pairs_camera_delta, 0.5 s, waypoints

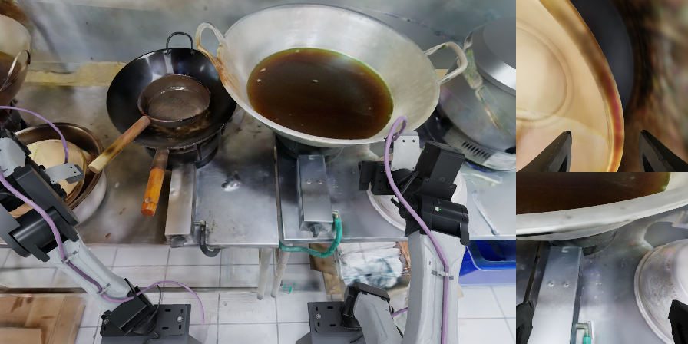R 285 -14 687, -3 -36 93, 100 -1 3, 90. L -561 75 827, -9 52 85, 71 63 -31, 45. Camera 856, 3 -56 -83

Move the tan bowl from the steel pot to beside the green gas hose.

L: position x=-4 y=+15 z=+32 rotation rx=+1.4 ry=-0.5 rz=-0.8 grip=-1
